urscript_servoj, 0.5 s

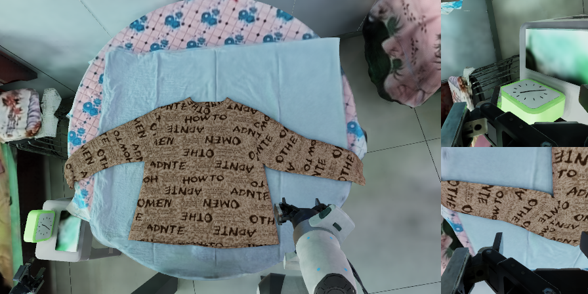R joints 5 -30 -9 -160 -8 158 3, 459 -329 269, 45 0 -89, 0 100 0, 87. L joints 78 53 11 -121 -91 120 83, 162 746 -132, 79 -2 -61, -61 2 -79, 88. Camera 454 -192 1087, 19 11 -98, 2 -99 -11
servoj([0.0913, -0.5216, -0.1632, -2.7985, -0.1375, 2.7592, 0.0440]) # right
rq_move(2) # right
servoj([1.3664, 0.9202, 0.1864, -2.1174, -1.5796, 2.0872, 1.4408]) # left
rq_move(0) # left

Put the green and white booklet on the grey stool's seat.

servoj([0.0913, -0.5216, -0.1641, -2.7985, -0.1375, 2.7592, 0.0440]) # right
rq_move(0) # right
servoj([1.3625, 0.9390, 0.1907, -2.0993, -1.5822, 2.0812, 1.4395]) # left
